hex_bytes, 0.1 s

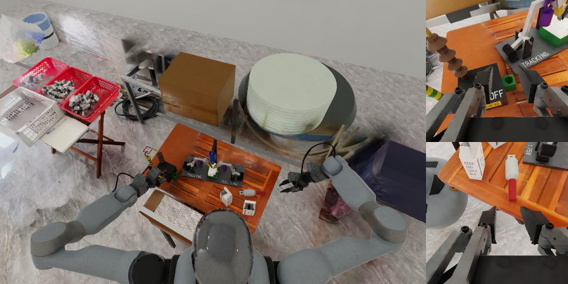R 327 1215 552, -66 75 0, 0 0 100, 35. L -276 1205 653, 48 52 70, 77 13 -63, 36. Camera 1338, -2 82 57, 100 2 0

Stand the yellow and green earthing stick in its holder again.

800800800800800800A217E97C57ED80C8137ECA16
